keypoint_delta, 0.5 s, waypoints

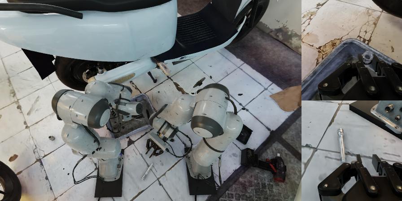R -27 1149 193, -54 60 -58, -73 0 68, 32. L -307 1118 534, -67 67 33, 47 3 88, 26. Camera 1208, -1 88 47, 100 1 0

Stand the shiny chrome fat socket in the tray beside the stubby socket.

R515497472516502495516502482 L512520496507509489528511537
